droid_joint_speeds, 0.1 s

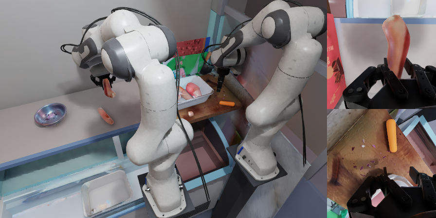R joints 5 0 -11 -147 2 144 -60, 432 -291 589, -5 3 -100, -78 62 6, 54. L joints 10 3 5 -123 -4 126 12, 533 385 705, 2 -3 -100, -6 100 -3, 40. Camera -427 391 1422, 67 -24 -70, -33 -94 0

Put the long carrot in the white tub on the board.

[-0.09, -0.11, -0.08, -0.18, -0.15, 0.14, -0.21, 0.39, -0.18, -0.29, -0.25, -0.03, 0.01, -0.26, -1.19, 0.99]
